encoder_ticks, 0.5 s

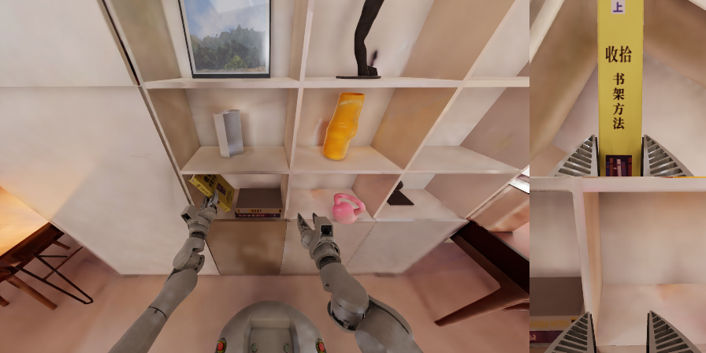R joints -88 -24 -20 -142 16 -24 -35, 468 -152 204, 94 -1 -33, -1 -100 1, 54. L joints 65 22 11 -90 -52 -23 1, 631 308 180, 100 4 0, 4 -86 51, 44. Base. Camera 52 25 717, 81 1 -59, 0 -100 0
1042,1773,1822,432,2227,1772,1654,54,2784,2302,2174,1023,1457,1787,2065,44,0,0,2048

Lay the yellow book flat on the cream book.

1023,1761,1867,451,2243,1812,1677,55,2817,2287,2156,945,1339,1830,2040,0,0,0,2048
